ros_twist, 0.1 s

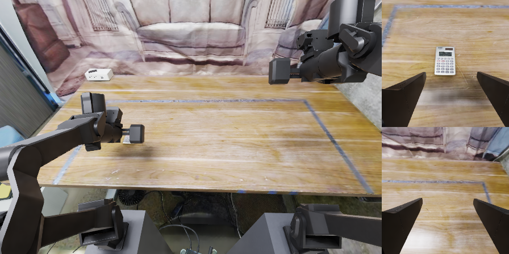R 350 -252 288, 76 -1 -65, 0 -100 1, 85. L 304 289 82, 64 0 -77, 0 -100 0, 82. Camera -97 27 547, 69 3 -72, 2 -100 -2

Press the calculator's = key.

right_twist: {linear: {x: 0.000, y: 0.000, z: 0.000}, angular: {x: 0.00, y: 0.00, z: 0.00}}
right_gripper: {position: 0.086}
left_twist: {linear: {x: -0.024, y: -0.007, z: 0.030}, angular: {x: 0.00, y: 0.00, z: 0.00}}
left_gripper: {position: 0.086}
